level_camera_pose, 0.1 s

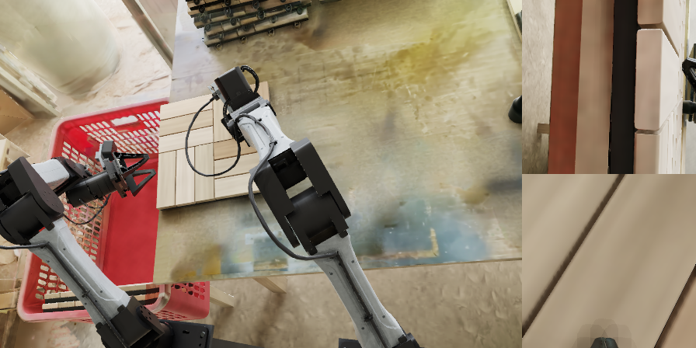R -265 819 546, -35 78 52, 82 -2 58, 0. L -526 845 465, 84 28 46, 29 -96 6, 76. Camera 857, -24 88 42, 96 26 0
R434705387465578552582498558000 L368711366584528546529404506076

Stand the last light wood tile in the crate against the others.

R436701385465580548580499560000
